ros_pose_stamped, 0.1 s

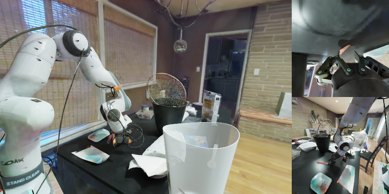R 546 167 35, 50 49 -72, -70 72 1, 60. Camera -18 -613 530, 70 68 -21, 70 -71 2
pose: {position: {x: 0.5464, y: 0.1668, z: 0.0352}, orientation: {x: -0.346, y: 0.859, z: 0.144, w: 0.349}}
gripper: {position: 0.0604}

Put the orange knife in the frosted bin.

pose: {position: {x: 0.5480, y: 0.1718, z: 0.0220}, orientation: {x: -0.348, y: 0.859, z: 0.144, w: 0.346}}
